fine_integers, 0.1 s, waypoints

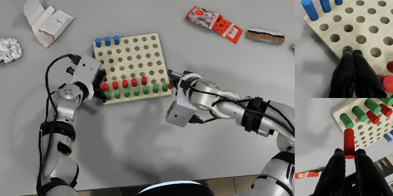R 348 -80 98, 50 22 -84, 29 87 40, 12. L 424 107 24, 64 -48 -60, -61 -80 -1, 0. Camera 7 31 963, 34 -4 -94, -11 -99 0
34844,-7994,9825,5364,25737,4500,1191,42412,10671,2397,24445,-8328,12358,0

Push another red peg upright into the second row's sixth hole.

37511,-4448,9534,2172,26456,2589,0,41810,10751,1599,24668,-8242,11812,0
